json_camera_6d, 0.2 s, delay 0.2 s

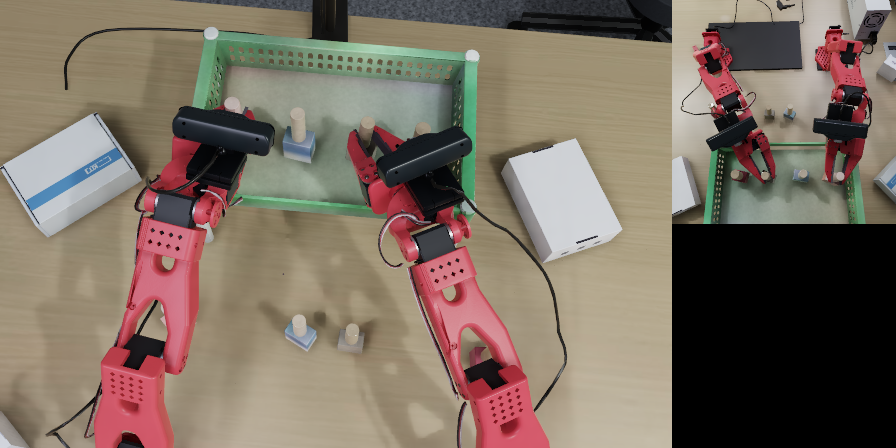R 25 -90 740, -36 -68 63, 92 -38 12, 14. L -98 -112 733, 21 -62 75, -96 -29 2, 16. Camera 831, 2 -36 -93
{"right": {"position": [0.025, -0.090, 0.740], "rotation": [-0.158, -0.624, -0.765, 0.919, -0.377, 0.118], "gripper": 0.014}, "left": {"position": [-0.098, -0.112, 0.733], "rotation": [-0.204, 0.726, 0.657, -0.957, -0.290, 0.023], "gripper": 0.016}}

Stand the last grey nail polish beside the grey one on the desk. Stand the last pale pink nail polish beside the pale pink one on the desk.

{"right": {"position": [0.025, -0.091, 0.732], "rotation": [-0.158, -0.624, -0.765, 0.919, -0.377, 0.118], "gripper": 0.000}, "left": {"position": [-0.099, -0.113, 0.726], "rotation": [-0.204, 0.725, 0.657, -0.957, -0.290, 0.023], "gripper": 0.000}}
